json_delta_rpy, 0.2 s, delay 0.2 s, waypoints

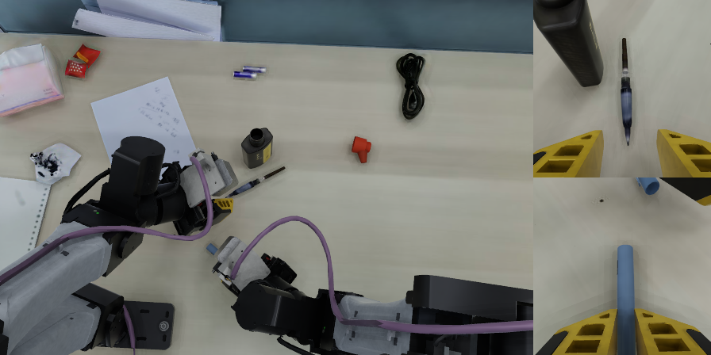R 96 41 12, 44 62 -64, 81 -58 0, 10. L 212 70 51, 37 -66 -66, -87 -50 1, 35. Camera 14 -15 796, 29 2 -96, 5 -100 0

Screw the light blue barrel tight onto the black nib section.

{"right": {"position": {"x": 0.8, "y": -25.7, "z": 35.2}, "rotation": {"roll": -1.3, "pitch": 0.2, "yaw": -0.1}, "grip": 0.00}, "left": {"position": {"x": 10.3, "y": -14.5, "z": -6.8}, "rotation": {"roll": 0.2, "pitch": -0.2, "yaw": 0.7}, "grip": 0.36}}
